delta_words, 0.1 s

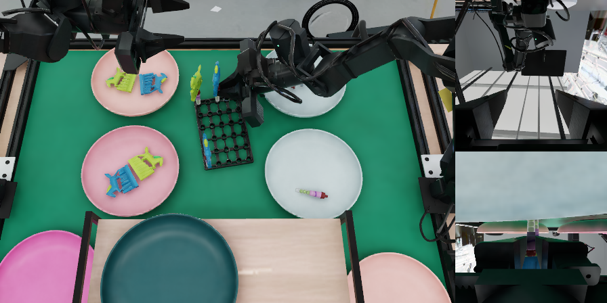R -14 701 443, -92 40 -1, 1 0 -100, 10. L -78 496 447, 100 0 -8, 8 0 100, 67. Camera 749, 0 92 39, 100 0 0

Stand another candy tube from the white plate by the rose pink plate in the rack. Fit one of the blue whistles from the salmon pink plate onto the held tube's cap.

R left 2 down 1 tipaway 0 close 10 L right 0 open 1
